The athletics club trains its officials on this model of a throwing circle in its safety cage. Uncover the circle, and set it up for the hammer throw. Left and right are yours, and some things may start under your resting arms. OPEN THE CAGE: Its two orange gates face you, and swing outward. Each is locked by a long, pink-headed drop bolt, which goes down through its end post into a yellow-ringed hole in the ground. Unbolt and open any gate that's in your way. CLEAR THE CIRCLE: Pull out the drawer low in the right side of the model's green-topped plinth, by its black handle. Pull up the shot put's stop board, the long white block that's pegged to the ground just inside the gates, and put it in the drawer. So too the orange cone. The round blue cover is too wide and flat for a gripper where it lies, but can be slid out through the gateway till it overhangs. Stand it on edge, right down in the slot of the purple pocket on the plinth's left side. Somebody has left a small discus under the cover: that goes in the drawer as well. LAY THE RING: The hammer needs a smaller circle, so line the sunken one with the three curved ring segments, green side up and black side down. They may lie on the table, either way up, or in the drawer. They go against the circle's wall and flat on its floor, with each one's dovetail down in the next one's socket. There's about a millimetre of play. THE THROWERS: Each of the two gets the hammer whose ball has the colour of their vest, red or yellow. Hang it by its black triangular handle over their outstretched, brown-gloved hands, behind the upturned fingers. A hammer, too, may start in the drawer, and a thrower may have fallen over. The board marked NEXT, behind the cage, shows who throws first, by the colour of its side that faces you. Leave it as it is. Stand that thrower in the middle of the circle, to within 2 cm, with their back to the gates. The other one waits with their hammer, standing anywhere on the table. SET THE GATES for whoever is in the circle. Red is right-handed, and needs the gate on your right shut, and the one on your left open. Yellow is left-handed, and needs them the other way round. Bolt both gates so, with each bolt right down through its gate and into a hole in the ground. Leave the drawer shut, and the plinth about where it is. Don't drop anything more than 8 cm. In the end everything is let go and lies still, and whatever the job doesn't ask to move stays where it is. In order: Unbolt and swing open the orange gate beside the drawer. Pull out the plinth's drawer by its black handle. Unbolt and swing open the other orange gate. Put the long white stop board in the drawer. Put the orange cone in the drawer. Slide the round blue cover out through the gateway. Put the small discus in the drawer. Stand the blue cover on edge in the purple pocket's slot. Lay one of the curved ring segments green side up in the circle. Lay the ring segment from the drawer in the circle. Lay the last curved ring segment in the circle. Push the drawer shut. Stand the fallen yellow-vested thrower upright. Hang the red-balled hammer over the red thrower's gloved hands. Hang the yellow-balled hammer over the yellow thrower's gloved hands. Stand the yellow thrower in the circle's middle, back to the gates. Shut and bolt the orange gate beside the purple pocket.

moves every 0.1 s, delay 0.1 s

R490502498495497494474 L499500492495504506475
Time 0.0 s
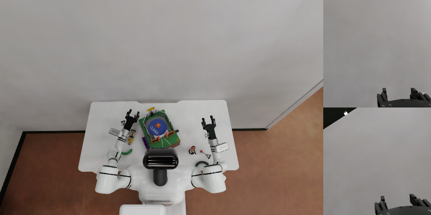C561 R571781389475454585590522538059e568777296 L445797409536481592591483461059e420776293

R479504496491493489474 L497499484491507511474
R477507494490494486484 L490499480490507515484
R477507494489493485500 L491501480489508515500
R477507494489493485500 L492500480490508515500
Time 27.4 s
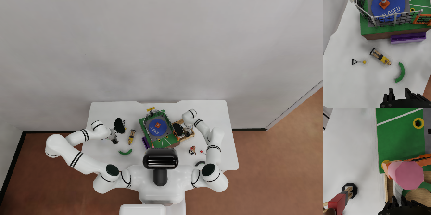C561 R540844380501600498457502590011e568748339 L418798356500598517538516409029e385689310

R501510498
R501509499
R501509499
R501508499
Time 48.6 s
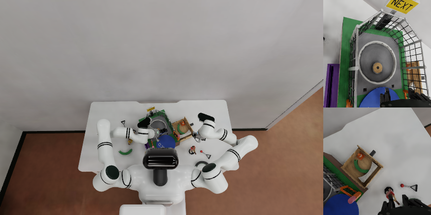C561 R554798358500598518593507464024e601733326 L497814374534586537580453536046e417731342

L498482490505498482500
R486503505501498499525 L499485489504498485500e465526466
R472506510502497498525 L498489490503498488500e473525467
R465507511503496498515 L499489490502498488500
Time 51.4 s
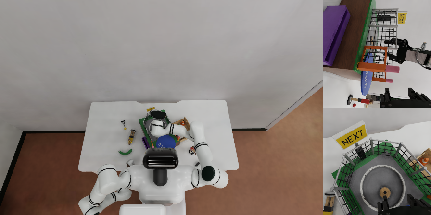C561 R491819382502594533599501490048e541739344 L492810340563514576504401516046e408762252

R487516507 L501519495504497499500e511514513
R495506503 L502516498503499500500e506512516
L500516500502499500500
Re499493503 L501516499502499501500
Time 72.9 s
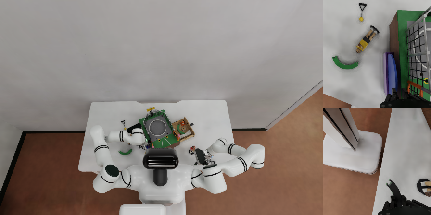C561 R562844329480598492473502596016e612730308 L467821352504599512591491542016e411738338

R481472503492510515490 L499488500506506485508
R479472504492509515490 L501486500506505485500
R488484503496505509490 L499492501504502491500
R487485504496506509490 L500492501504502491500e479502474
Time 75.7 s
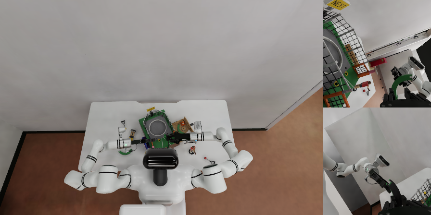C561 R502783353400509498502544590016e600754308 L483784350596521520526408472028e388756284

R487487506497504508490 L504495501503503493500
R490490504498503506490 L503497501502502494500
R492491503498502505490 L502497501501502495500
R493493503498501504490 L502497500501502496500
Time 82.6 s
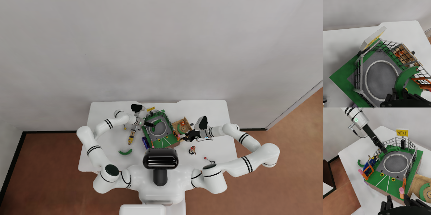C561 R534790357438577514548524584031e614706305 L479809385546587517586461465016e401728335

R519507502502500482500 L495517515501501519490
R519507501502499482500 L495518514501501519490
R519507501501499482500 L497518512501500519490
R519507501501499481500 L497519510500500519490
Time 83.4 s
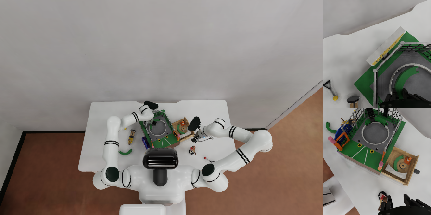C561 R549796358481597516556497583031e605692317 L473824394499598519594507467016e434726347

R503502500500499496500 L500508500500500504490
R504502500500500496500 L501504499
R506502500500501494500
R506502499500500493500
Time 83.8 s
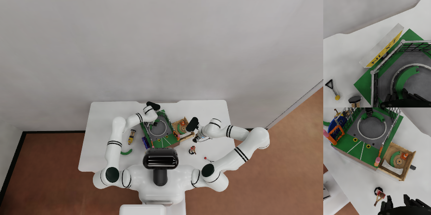C561 R551797358489598517556492582031e602692320 L473827395495598519594511468016e439727347

R505502500500499494500
R506503500500499494500
R506503500500500494500
R503501500500500496500
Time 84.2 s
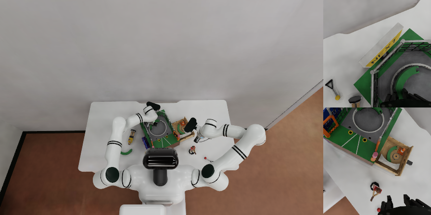C561 R554798358497598517556488582031e600693323 L473827394495598519594511468016e439727347

hold
Re502504500
Re502504500
hold
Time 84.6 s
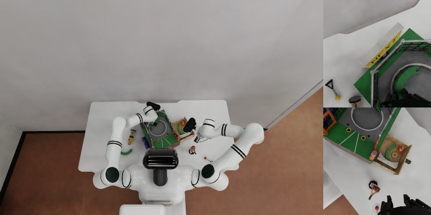C561 R554798358500598517555485582031e599693325 L473827394495598519594511467016e439727347

hold
hold
L500504500500500500509
L500507500
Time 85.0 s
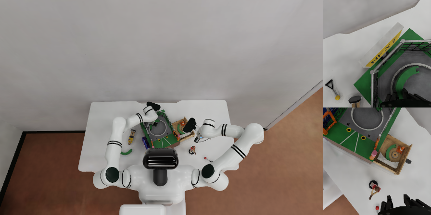C561 R554798358500599517555486582031e599694325 L473827395495598519594511467016e439728347

L500508499
L500508500499501500500
L500508500
L500504500
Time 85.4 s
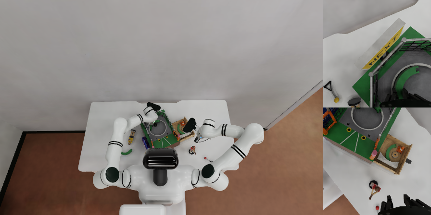C561 R554798358500599517555486582031e599694325 L473830395494598519593512466016e440729347

L500501502
L500501501500500499514
L500500500500500499509
hold
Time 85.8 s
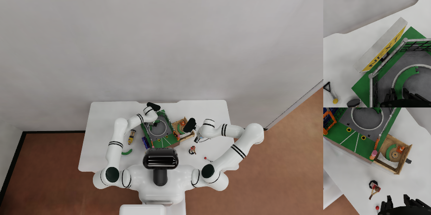C561 R554798358500599517555486582031e599694325 L473831395495598518593511466024e441730347

hold
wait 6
R494512508500501502500 L500487498500501501500
R489523516499503503500 L500473496500503502500
R489526516499504502500 L501468498501505502500
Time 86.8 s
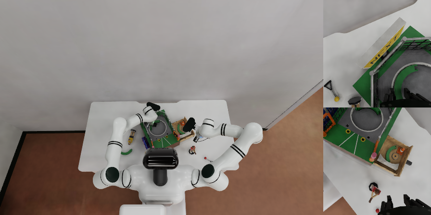C561 R553799359499598517556486582031e599696326 L473829394495598518593511466026e439729347

R488524516499504502500 L498468495501507503500
R487524517499503503500 L496467490500509503500
R488525518499504503500 L495465489500510503500
R493516510 L496478495501506502500
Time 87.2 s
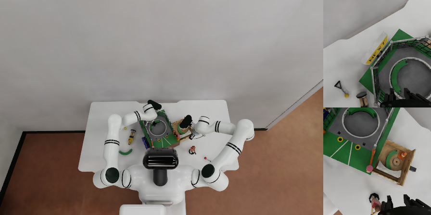C561 R547811368496599516562490578031e595706334 L472814390493598518588515455026e434719348

R492516511500502501500 L491484491500507500500
R488523517500503502500 L485482483499511500500
R487525517499504503500e490528509 L481480483499511500500
R487525517499504503500e489529507 L479489482499512498500
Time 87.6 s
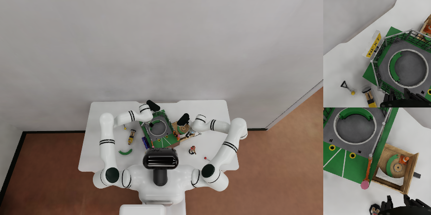C561 R543819374494599516565492575031e590714338 L468806385495598518580515443026e426713347

R486526518500505503500 L475498480499512497500
R486525517500504503500 L475501480499510498500
R488525516499504502500 L476506482500510497500
R489526516499505502500 L475512482500511496500
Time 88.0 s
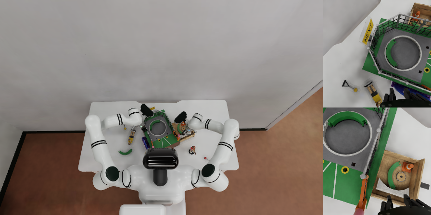C561 R537829381491598516570495571031e585725341 L460805377502598517569511429026e411711342

R487527516500504503500 L471515480499510496500
R487527515500504503500 L474517481499510496500
R489528513499504503500 L475519482499509497500
R489527513499504503500 L475521482499509497500
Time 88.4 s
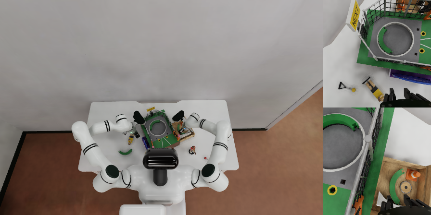C561 R532841388488598516574498567031e578734343 L450811369510598515556507417026e396712333

R493517509499503502500 L484514489499505498500
R497505503 L484515489499504498500
L483520487500509497500
L476525482499508497500
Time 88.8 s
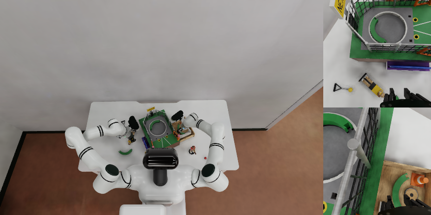C561 R530846390486598515576501565031e572739343 L444817364515598514547505412026e390714327

L485516490499504498500
L486517490499504499500
L485522489500509498500
L480528483498509498500
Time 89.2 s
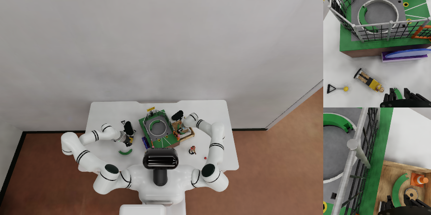C561 R530846390486598515576501565031e573739343 L436826358519598511534504406026e384718320

L488517490499504499500
L490518490499505499500e496514490
L488524489500510499500e497519490
L485527485498508500500
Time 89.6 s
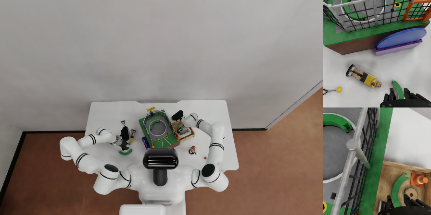C561 R530846390486598515576501565031e573739343 L429835354522597507522503402026e382723315

L491519490499506500500
L495515493499504500500
L495514493499505500500
L495513493499505500500
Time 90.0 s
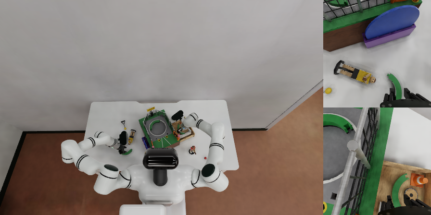C561 R530846390486598515576501565031e572739343 L425842349522598504512501401026e382728313

L496511495499504500500
L498509496499503500500
L499507496
L498507496500502501500
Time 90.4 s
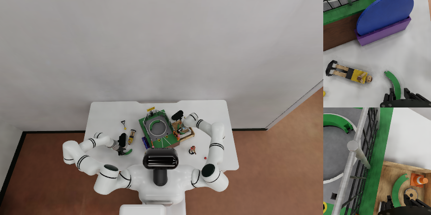C561 R530846390486598515576501565031e572739343 L423846348522598502506500400026e382731313

L498507497500503501500
L498507498500503500500
L498506498
L500503498
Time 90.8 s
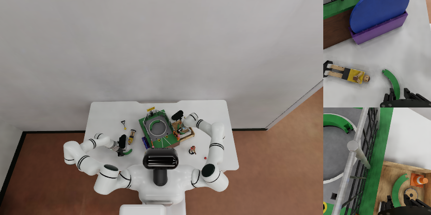C561 R530846390486598515576501565031e572739343 L422849347521598501502501400026e382732313

hold
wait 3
R500508500
R500516500
R500520498500501500500
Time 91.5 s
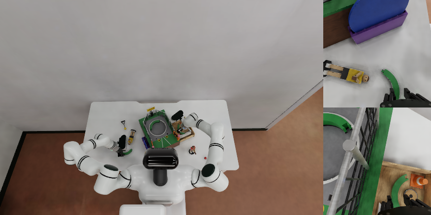C561 R530848391486598516576500565031e571740343 L422849346521598501502500400026e382732312

R502521497
R503513497499501499476
R502506496499501500476
R501502497500501500487
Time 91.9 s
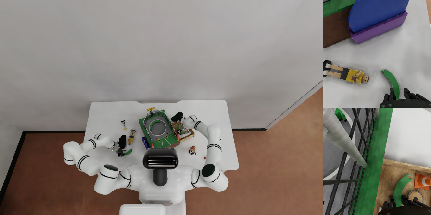C561 R530853391487598516576500564021e569744342 L422849346521598501502500400026e383732312

R501502498500501500492
R502503498499500500492
R502503498499500500492
R499487501
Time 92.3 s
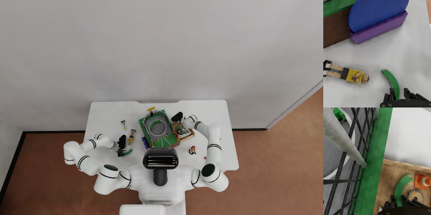C561 R530853391486598516577500564016e569743342 L422849346521598501502500400026e383732312

R497472505
R497477508
R497492504
hold
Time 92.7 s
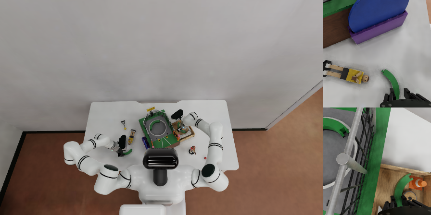C561 R530846393486598516577500564016e570740343 L422849346521598501502500400026e383732312

hold
hold
hold
hold
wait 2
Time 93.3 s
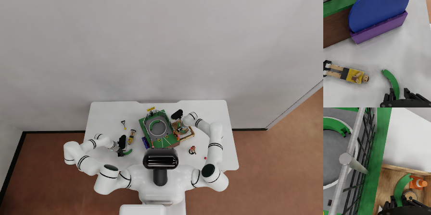C561 R529846392486598515577501564016e571738343 L422849346521598501502500400026e383732312

hold
R500476498501496499490
R499453496501493499490
R498443497501490499490
R496444495501490499490
R490445494501489499490
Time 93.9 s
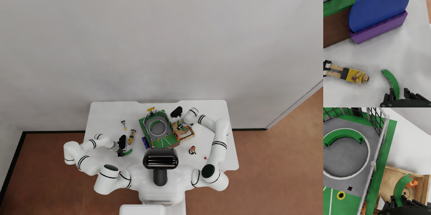C561 R529828390486598514570499572016e576728345 L422849346521598501502500400026e383732312

R486446493500488499490
R476451490500485500490e495480503
R469456488500484500490e488484505
R466474487499485500490
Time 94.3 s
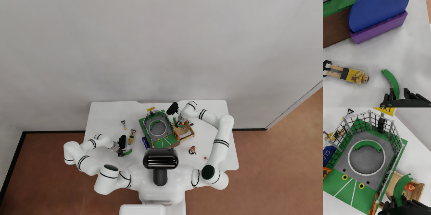C561 R523809387485598512557499582016e577717346 L422849346521598501502500400026e383732312

R465488488499486500490
R468495488499487500490
R468502491499488501490
R468511492499489501490
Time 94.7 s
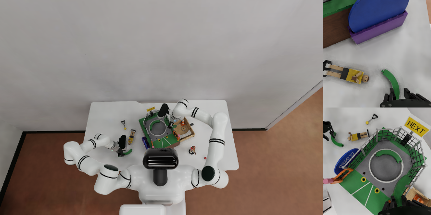C561 R509802382483598507538500592016e568715348 L422849346521598501502500400026e383732312

R468515491499489501490
R480509495500493501490
R484514497500494500490
R480522498501491500490
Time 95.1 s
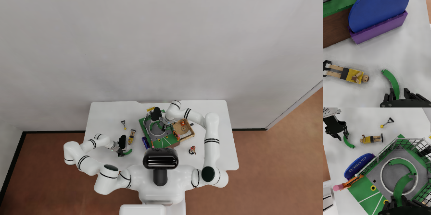C561 R497807378481598503524501597016e558719350 L422849346521598501502500400026e383732312

R476524494500490501490
R485516497500493501490
R492515500500495500490
R494517501501496500490
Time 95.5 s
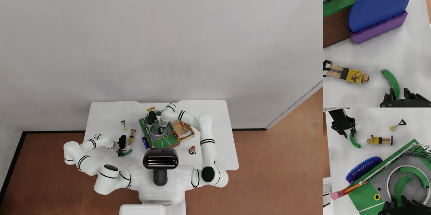C561 R489815377480598501512502599016e551724349 L422849346521598501502500400026e383732312

R494517500501496500490
R496514500500496500490
R499512500
R499509500500499500490
